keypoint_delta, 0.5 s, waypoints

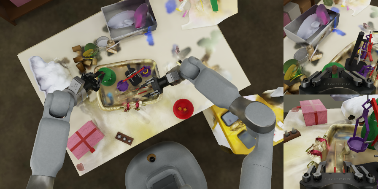R -3 1194 83, -76 57 -31, -39 -1 92, 40. L -176 1065 163, 40 76 51, 79 -1 -61, 13. Camera 1263, 0 100 6, 100 0 0

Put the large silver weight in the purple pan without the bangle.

R482472462511495490513496450 L500500500490500508510500492
